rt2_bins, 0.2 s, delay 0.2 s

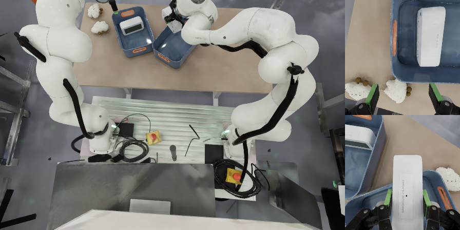R 574 15 177, 43 30 -85, 58 -81 1, 47. L 651 353 152, -1 0 -100, -90 -43 1, 82. Camera -209 -16 1050, 26 1 -97, 5 -100 1

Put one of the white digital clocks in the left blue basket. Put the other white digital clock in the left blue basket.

0 123 151 128 128 129 156 234 130 134 127 128 128 128 1
